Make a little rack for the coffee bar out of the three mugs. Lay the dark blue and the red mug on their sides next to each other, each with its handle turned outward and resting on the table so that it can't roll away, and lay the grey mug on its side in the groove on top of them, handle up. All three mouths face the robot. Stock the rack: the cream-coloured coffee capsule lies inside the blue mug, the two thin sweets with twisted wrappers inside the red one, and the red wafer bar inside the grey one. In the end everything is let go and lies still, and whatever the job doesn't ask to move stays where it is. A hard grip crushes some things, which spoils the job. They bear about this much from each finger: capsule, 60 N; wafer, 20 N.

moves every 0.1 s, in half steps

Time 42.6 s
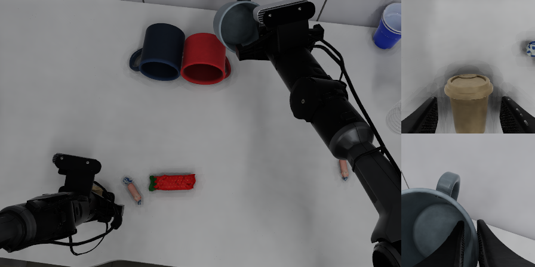C571 R526665361475539589596499527010 L448716289504596527599500485052

R451478509529506492491
R442490508529510488491
R432496507532512486491
R455494510529512488491
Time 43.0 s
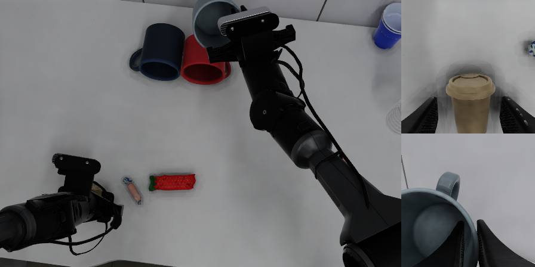C571 R515664362480526595596488523010 L448717289503596526599501485052

R451498509527512488491 L500502500
R443500510528516486491
R447504511528520486491 L500500500500500500488
R449510509526520484491 L500500500500502500488
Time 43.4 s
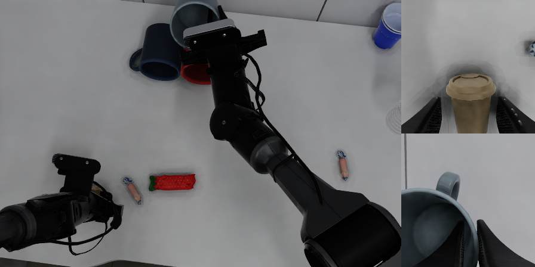C571 R505666363489514598596477514010 L448717289503596526599501485044

R456512504521518489491 L500500500500502500473
R464510505519516489491 L500500500500500500478
R476510505517514492491 L500500500500500500490
R480510505513512494491 L500500500500500500492
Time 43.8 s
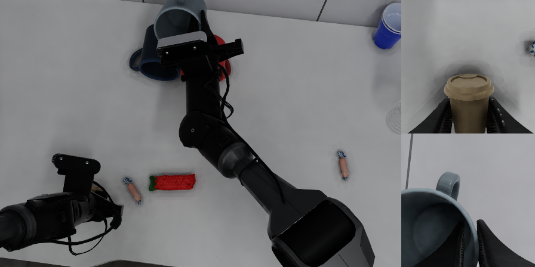C571 R499670364497506600595470504010 L448717289503596526599500485028

R486512504512508496491 L500488500500500500492
R488516502510506497491 L500476500500500500492
R490512501508504497491 L500460500
R492508501508504499491 L500452502
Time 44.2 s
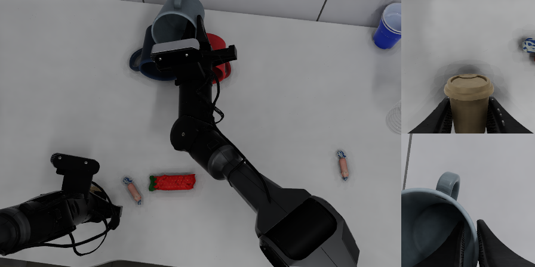C571 R498674365501503600595469500010 L448714288504596526599500484028

R492502501506502499491 L501450504
R494498499506502499491 L501456504
R494496499 L501462504
R496494499506502499491 L503470504
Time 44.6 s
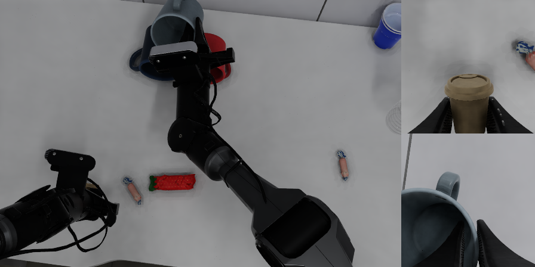C571 R497676365502502600595469499010 L447708288504596526599501484028

R496500501 L503478506
R496504501 L503486506
R496508501 L505488505
R494506499 L505490505
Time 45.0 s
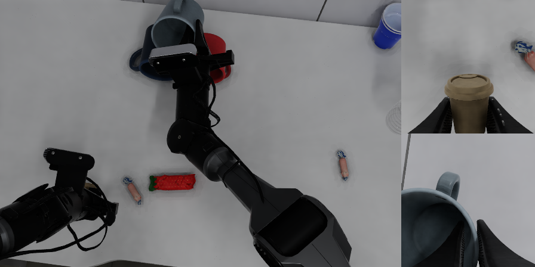C571 R498678365503502600595468498010 L447707288503597526599501484028

R494500499 L505490505
R494500499 L505490507
R492498499 L503492506
R492498499 L502494502
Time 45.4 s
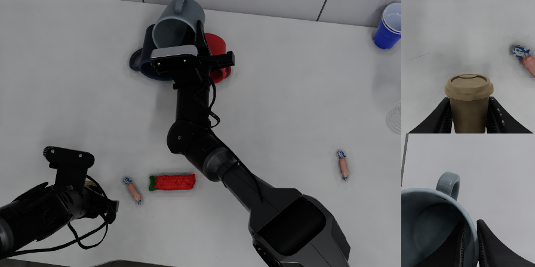C571 R498678365503501600595469497010 L448706289504596526599500485028

R490498499
R492498499
R492496499
R490498499
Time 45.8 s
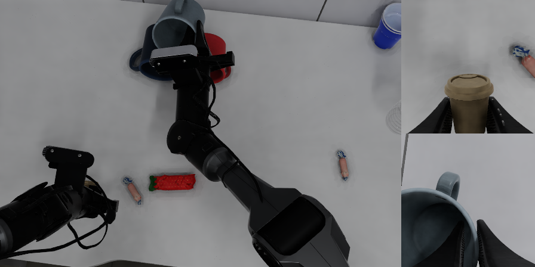C571 R498678365503501600595468497010 L448706289504596527599500486028

R492498499
R494498499
R494498499
R496498499
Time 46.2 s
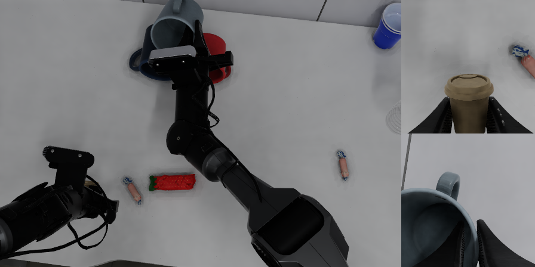C571 R497678365503500600595468497010 L448706289504596527599500485028

hold
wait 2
R503510492500500498509
R504522483
R505528479
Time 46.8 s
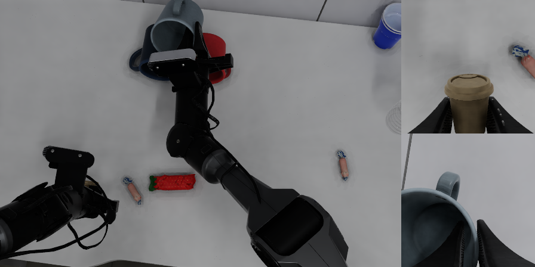C571 R497679364503498600595468497010 L448706289504596527599500485028

R505532477
R505536477494498499500
R507542479494498499500
R508540485492498497500
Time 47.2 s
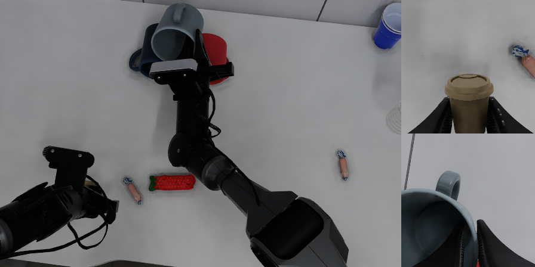C571 R497679360502496600595469497010 L448706289504596527599500485028

R507536491492500497500
R507536495489500495500
R508534497489500495500
R508534497489500495500
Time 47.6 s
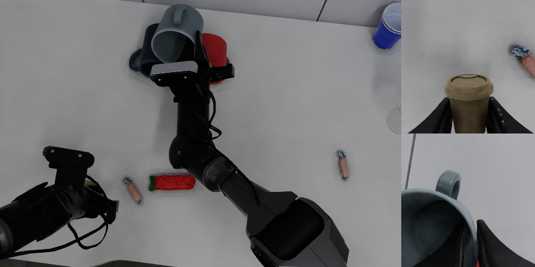C571 R497680360502496600595469497010 L448706289504596527599500485028

R508536497489500495500
R506532497492500497516
R506528499492500497516
R504518501494502499509
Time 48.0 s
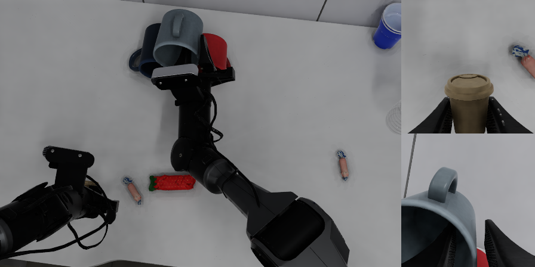C571 R498683359501499600595468498024 L448706289504596527599500485028

R502510502
R502506502
hold
R497502478
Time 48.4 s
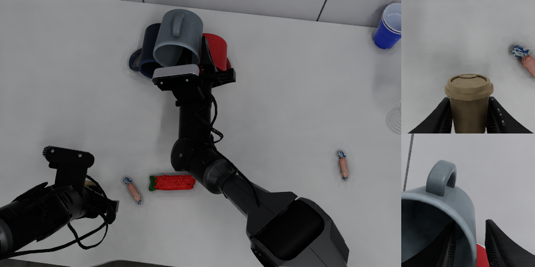C571 R498684359502500600595468498025 L448706289504596527599500485028

R494502454
R496496438
R495480434
R498472454505500505500
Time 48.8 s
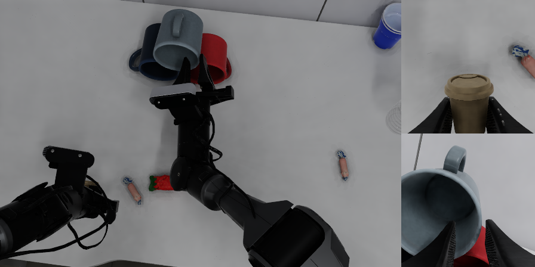C571 R497686350501502600594466500025 L448706289504596527599500485028

R501438464507502505500
R503410465505502505500
R505422475504502503500
R504450485
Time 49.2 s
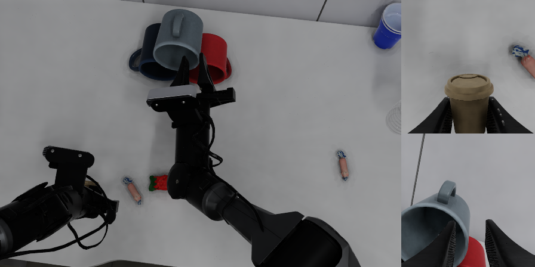C571 R497675346501500600595469499025 L448706289504596527599500485028

R501482494
R503496496
R501494496
R501494496
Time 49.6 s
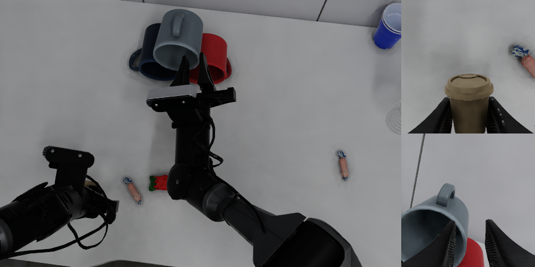C571 R497675345502501600595468499025 L448706289504596527599500485028

R502492498
R500492498
R500494500
hold
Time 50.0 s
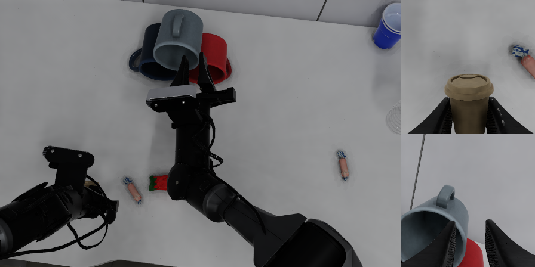C571 R497674345501500600595468499025 L448706289504596527599500485028

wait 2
R524508487488494498506 L516502526504496487490
R549520473475486495506 L529502555509492475490
R543522476477486495500 L529502553509492475490
R549526477474486499500 L534504562515494474490
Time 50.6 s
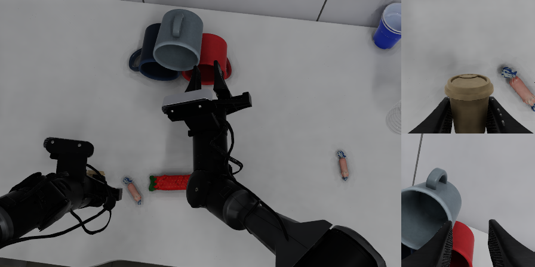C571 R504676341497511599594465507031 L451706295512595530599491488028

R555530473470484500500 L537506570519494473490
R553530471470486502500 L537504570519496475490
R556532468470488504500 L538502576523496479490
R560534466468488504500 L539502582528498482490
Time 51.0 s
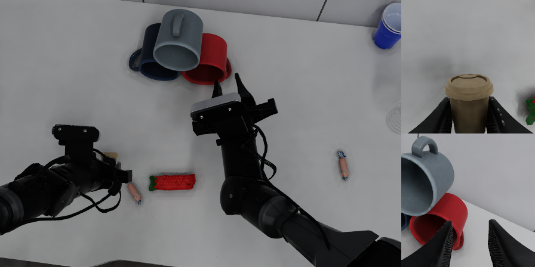C571 R513679335490527596593468518031 L458707305523589539597479488028

R560534466468490504500 L537502580528498484490
R564534463467492506507 L537500580531498490490
R565536461467496506507 L536500578533498494490
R567536459465496509500 L534500578536496497490
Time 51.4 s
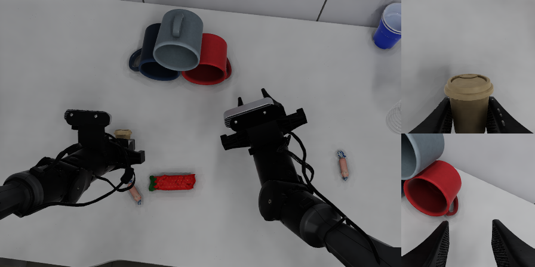C571 R525683329486543589593475526037 L464708317528580552596476485028

R569538459465500509500 L534498574534496500490
R571538458465502507500 L531498570535496503490
R573538456467502506500 L529498569535498505490
R548528469476502505500 L518498548525498505490
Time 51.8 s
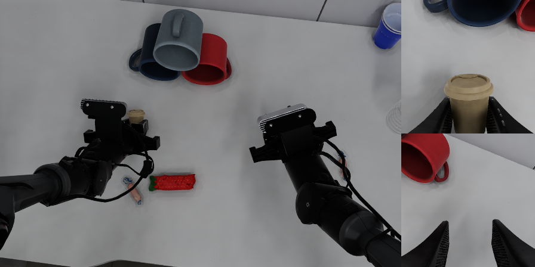C571 R537688322486557581595484528037 L470708327527571565596480483028

R548528469476504505500 L516498548525496507490
R558530466472506504500 L521498554529494508490
R564532461470508504500 L524498557532494510490
R569534459468510504500 L524496563536492513490
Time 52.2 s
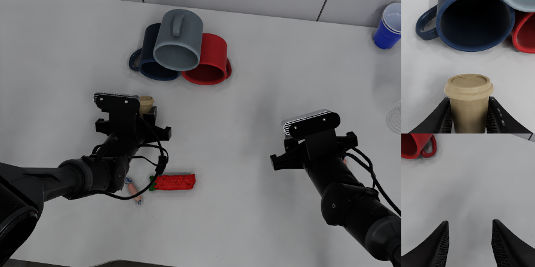C571 R546691317487567573596490526037 L474709335523562575597487482028

R571536454466512504500 L527496569538490515490
R550528467474508503500 L517496552530490512490
R544526468476508503500 L515496551526490511490
R548526467476508503500 L513496555526490511490
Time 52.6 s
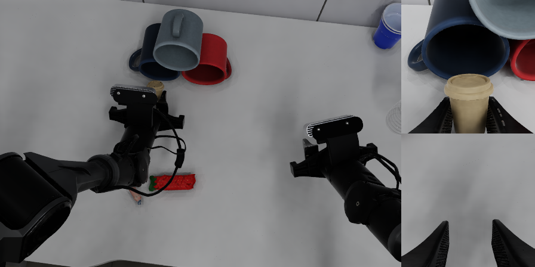C571 R554694312489576565597495522037 L478709344516551585599496485028

R552526467474510501500 L512498561521492509490
R550526467476510501500 L506500562513494506490
R542524470478510501500 L502502562506496503490
R539520473480510501500 L499506567
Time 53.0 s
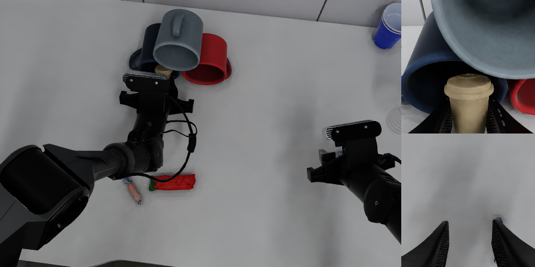C571 R562697307492582556598498517037 L482709354513545588599499486028

R533518475482510500500 L493512555
R532514480484508500500 L493516539
R530512484486508502500 L493514521
R530510484486508502500 L493510511
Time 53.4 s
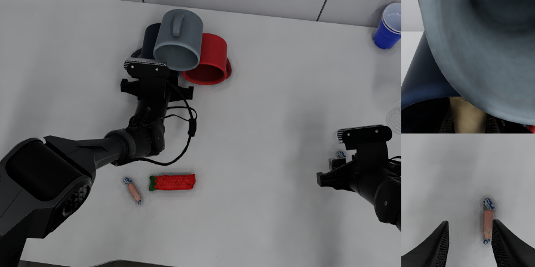C571 R567699303494587549599500513037 L481710360512545588599499487028

R528508486486508500500 L495508505
R529508488486508500500 L493506505
R529508488488508500500 L492506503500498502514
R529510488488508500500 L492506503500498502507
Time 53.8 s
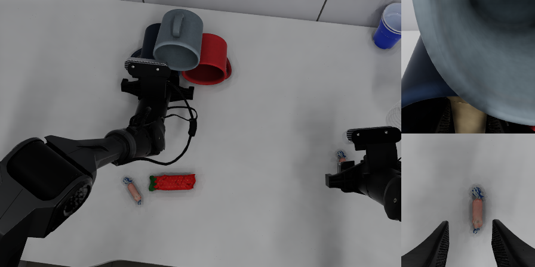C571 R571700301496590544600500509037 L481711360512545588599500487034

R519508491490506501500 L491502479
R512506496494504501500 L490494457
R506504499 L490486439
R504504499 L494474436
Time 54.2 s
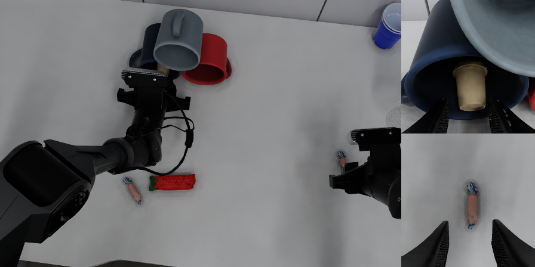C571 R572700300496590543600500508037 L479711354511547588599502487034

R504504499 L496472456
R504504499 L496464472
R504504499 L496460482
R504506499 L496460486
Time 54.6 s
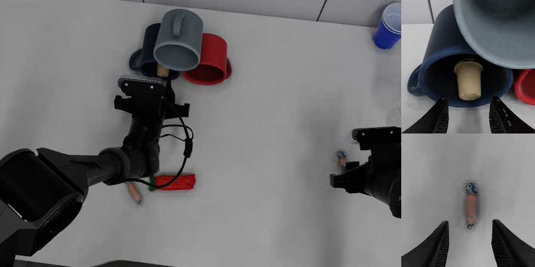C571 R572700301496591542600501507037 L479706349511546588599500487034

R502506498 L496466488
R500504498 L498472486
L498478486
L500482486
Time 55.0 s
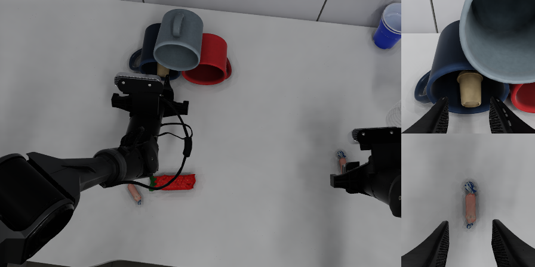C571 R572701300496591542600501507037 L479702349511544589599500488034

L500484486
L500484486
L500488488
L501494490
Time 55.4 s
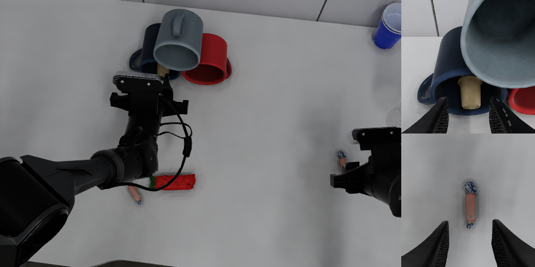C571 R572701300496591542600501507037 L479699348511544589599500488034

L501498490
L501500490
L501500492
L501500494
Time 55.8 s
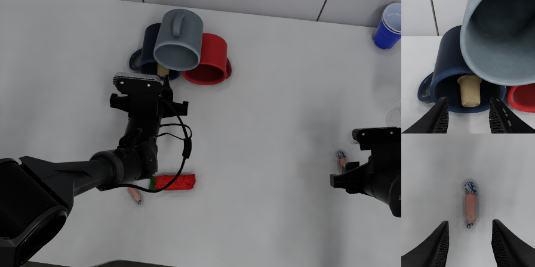C571 R572701300496591542600501507037 L479699347511545589599500488034

L501500496
hold
hold
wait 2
R501522506 L488502473496510503507
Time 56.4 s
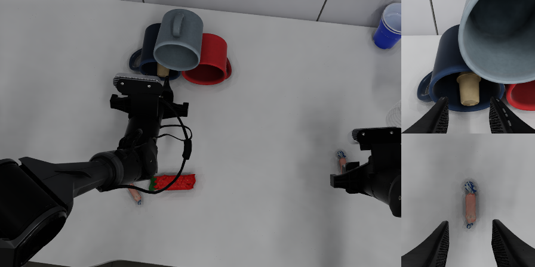C571 R572701300496591541600501507037 L478699346511545588599501487036

R500542512 L477506445493518507507
R500548516 L474508437493522509500
R500546516 L473508433493524509500
R500544514 L473506431493524507500
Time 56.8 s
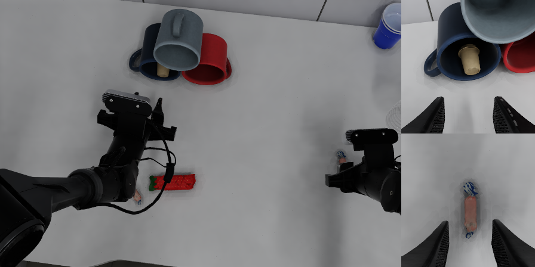C571 R572709302496591540600501507037 L474700335519550584597505475041

R500540512 L473506435493522505500
R500538512 L473506433490522503500
R502536512 L473506429490524503505
R501524508 L482504452492516501500
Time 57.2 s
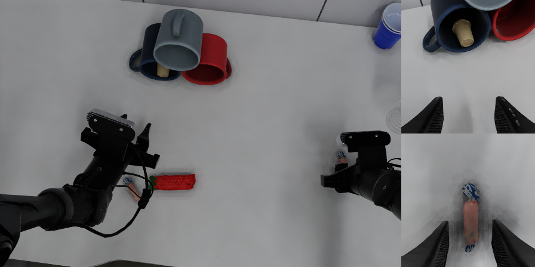C571 R572716303496592540600501507037 L469701323528556578593506463044

R501512508 L484506456494514501500
R501506508 L482506454494514501500
R503504506 L479506448492516501500
R503502506 L482504452494514499500
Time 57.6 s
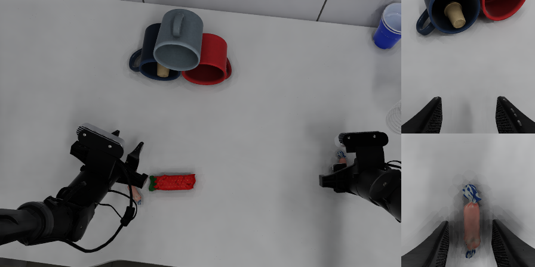C571 R572717304496591541600501507037 L466702314533559573589506455045

R503500506 L485502460494512499500
R503500504 L487504463494510499500
R503500504 L488502469496508499500
R503502504 L490504471494508499500
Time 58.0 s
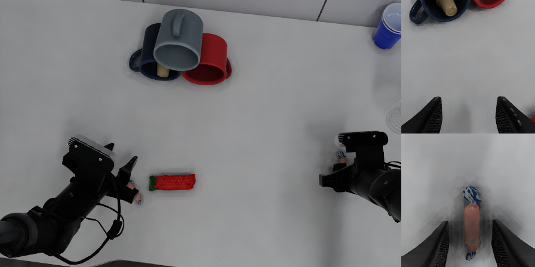C571 R572717304496591541600501507037 L463702308537561570587504450045

R502502502502500500488 L490504473496506499500
R502502502500500500488 L490504473496506499500
R500502500500500500468 L488504473496506499500
R500500498500500500473 L489502475496506499500
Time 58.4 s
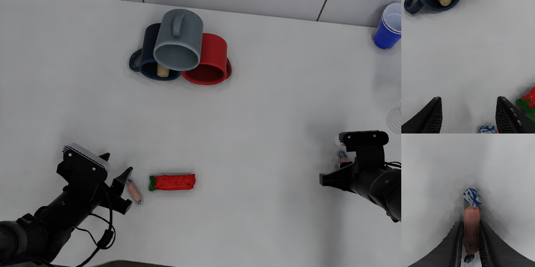C571 R573717305497591542600501507013 L461703303539564567585503447045

R498502498498500500487 L491500477496506499500
R500502498498500500487 L493500479496506499500
R500482498498500500487 L494502485
R498468498 L497504492
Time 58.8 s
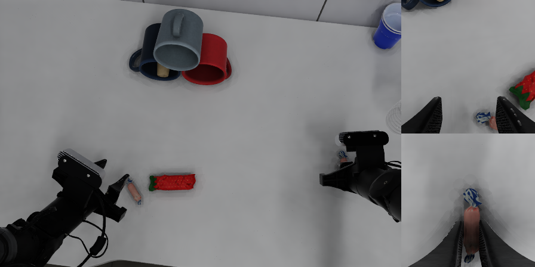C571 R572717304497591541600501507013 L460702300541564565584502445045

R498460498 L500504498
R501454504 L500502500
R501456508
R501462508
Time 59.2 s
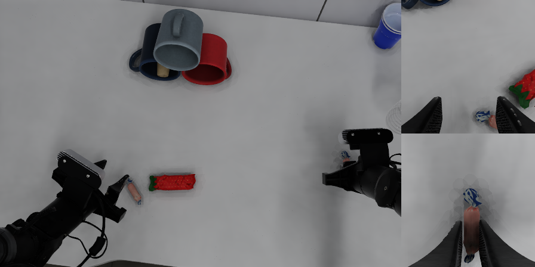C571 R573713303497592539600501506013 L460702300542564564583501445045

R501466506
R499466506
R499466508
R501466508
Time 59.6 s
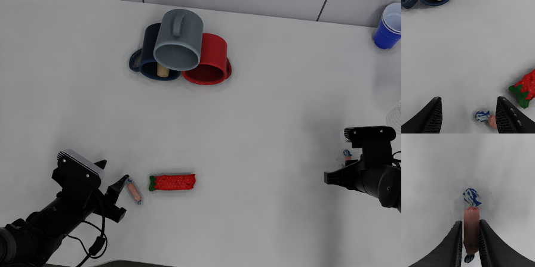C571 R573710303497592539600501507013 L460702300542564564583501445045

R501472508
R501478508
R501482508
R501484508
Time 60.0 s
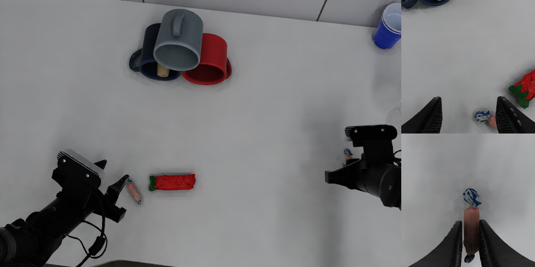C571 R572708303496592539600501507013 L460702300542564564583501445045

R501484508
R501486508
R501492504
hold
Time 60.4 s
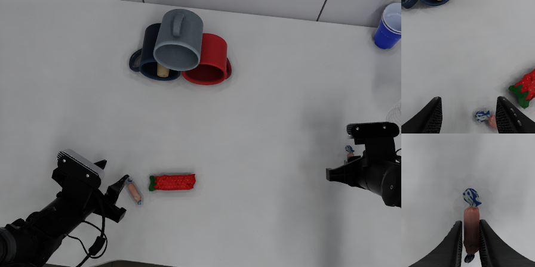C571 R573707304497591541600500507013 L460702300542564564583501445045

hold
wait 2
R472500514508498503490
R445502527515494504490
R427502540521492505490
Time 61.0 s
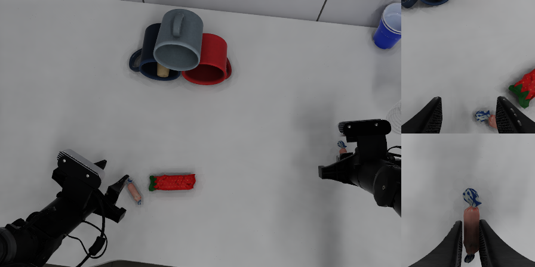C571 R567705307495589545599501510013 L460703300542564564583501445045

R445506529517496504490
R447510529515496504490
R440510532517496504490
R428512538519496504490
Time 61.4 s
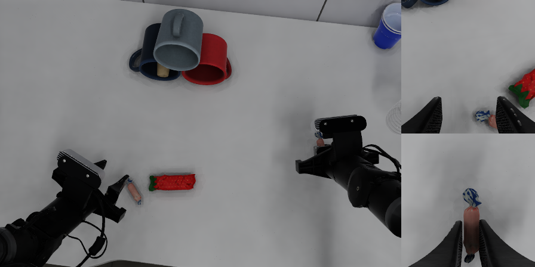C571 R557706312491584553599502514013 L460703300542564564583501445045

R448508531516498502490
R448504535518500502490
R440504538520500501490
R429504544522500501490
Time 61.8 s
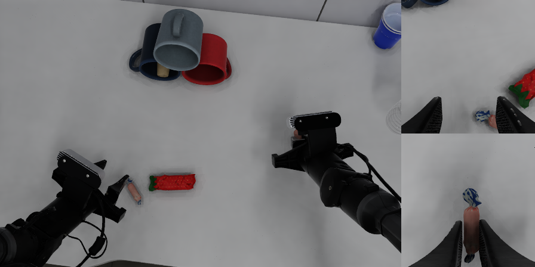C571 R546707318488578561599502516013 L460703300542564564583501445045

R450504533516500502490
R450504535518500500490
R444504538520502501490
R431504543524502501490
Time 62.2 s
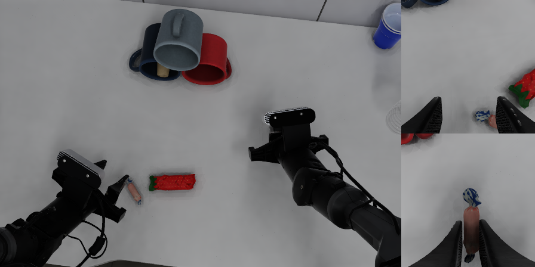C571 R535707323487571569598501518013 L460703300542564564583501445045

R450504533518502502490
R452502533518504500490
R446502537520506501490
R435502543526508501490
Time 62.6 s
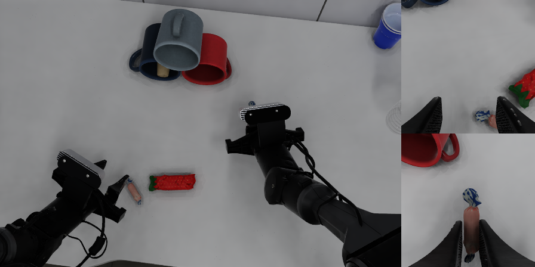C571 R525707329486563576599501517013 L460703300542564564583501445045

R454504532520506499490
R454504532520506499490
R446502535524508501490
R439502542529510502490
